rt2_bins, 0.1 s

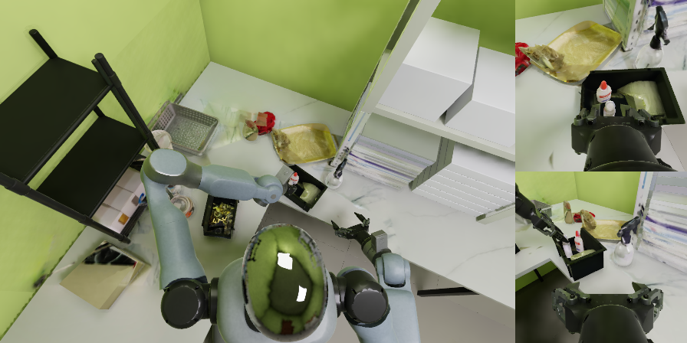R 293 -326 113, 77 23 -60, 28 -96 -2, 103. L 455 -131 91, 40 -39 -83, -71 -71 0, 42. Camera -11 46 1205, 43 -3 -90, -5 -100 1

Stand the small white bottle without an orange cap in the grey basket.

0 128 128 128 128 128 128 0 129 127 126 128 128 128 153
